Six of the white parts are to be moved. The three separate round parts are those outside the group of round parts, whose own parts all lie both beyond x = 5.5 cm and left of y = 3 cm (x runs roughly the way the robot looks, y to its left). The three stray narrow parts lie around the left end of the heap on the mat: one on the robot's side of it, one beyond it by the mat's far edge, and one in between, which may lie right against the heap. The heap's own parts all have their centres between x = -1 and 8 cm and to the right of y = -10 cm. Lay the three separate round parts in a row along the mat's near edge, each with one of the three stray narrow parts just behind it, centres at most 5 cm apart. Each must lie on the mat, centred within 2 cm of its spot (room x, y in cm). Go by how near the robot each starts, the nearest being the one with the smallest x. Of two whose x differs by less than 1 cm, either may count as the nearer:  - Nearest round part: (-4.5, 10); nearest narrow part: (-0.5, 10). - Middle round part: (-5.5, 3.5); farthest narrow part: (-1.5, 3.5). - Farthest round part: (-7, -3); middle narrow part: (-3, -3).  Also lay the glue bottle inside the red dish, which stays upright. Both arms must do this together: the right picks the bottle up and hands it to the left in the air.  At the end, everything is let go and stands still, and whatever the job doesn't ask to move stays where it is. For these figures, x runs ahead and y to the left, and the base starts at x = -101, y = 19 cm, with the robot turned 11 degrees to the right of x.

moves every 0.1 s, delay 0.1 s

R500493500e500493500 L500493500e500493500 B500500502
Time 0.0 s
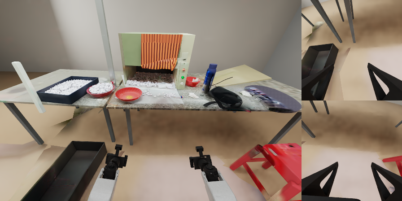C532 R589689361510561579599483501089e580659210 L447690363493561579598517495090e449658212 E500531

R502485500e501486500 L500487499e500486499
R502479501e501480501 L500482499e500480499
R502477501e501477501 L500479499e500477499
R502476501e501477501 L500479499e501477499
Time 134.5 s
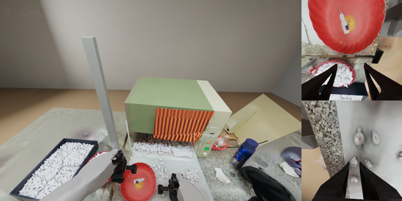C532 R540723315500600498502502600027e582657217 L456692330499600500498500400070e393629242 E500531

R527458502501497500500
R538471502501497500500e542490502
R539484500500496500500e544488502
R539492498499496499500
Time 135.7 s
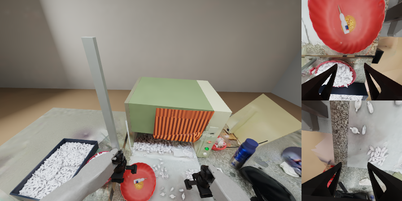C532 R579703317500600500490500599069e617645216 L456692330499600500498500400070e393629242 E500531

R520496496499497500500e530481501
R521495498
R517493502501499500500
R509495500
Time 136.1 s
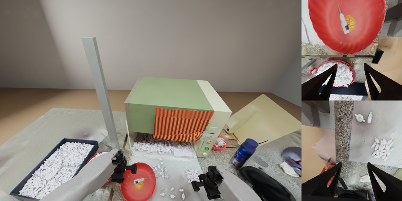C532 R588702316500600499487501599069e626640215 L456692330499600500498500400070e393629242 E500531

R506497498500498500500e516487503
R507498497e518486504
R510497497
R510494502500499500500
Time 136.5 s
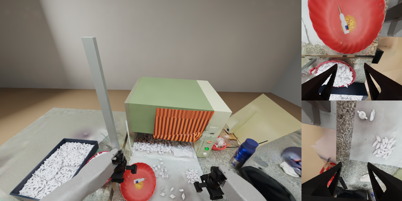C532 R591701315500600498485501599069e631637215 L456692330499600500498500400070e393629242 E500531

R505496500
R504497499e511489503
R502498499e510490503
R503498500
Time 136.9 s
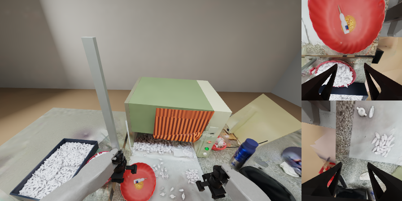C532 R593700315499600499485501599069e633635216 L456692330499600500498500400070e393629242 E500531

R500498500
R499499499
R498499499
R498499499
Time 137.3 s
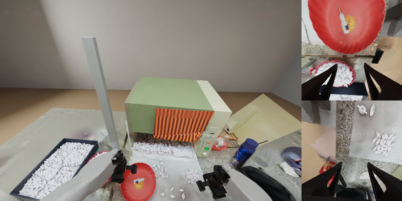C532 R593700315500600499484501599069e635634216 L456692330499600500498500400070e393629242 E500531

hold
hold
hold
hold
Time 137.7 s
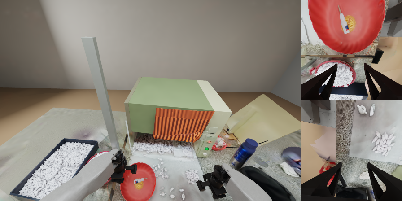C532 R593700315500600499484501599069e635634216 L456692330499600500498500400070e393629242 E500531

hold
hold
hold
hold
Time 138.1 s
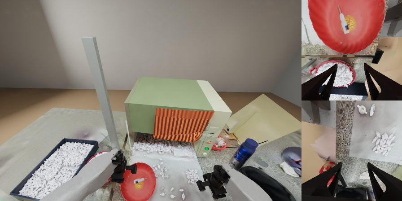C532 R593700315500600499484501599069e635634216 L456692330499600500498500400070e393629242 E500531

hold
hold
hold
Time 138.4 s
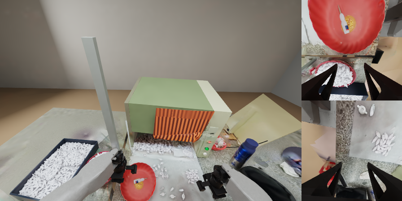C532 R593700315500600499484501599069e635634216 L456692330499600500498500400070e393629242 E500531

hold
hold
hold
hold
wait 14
done
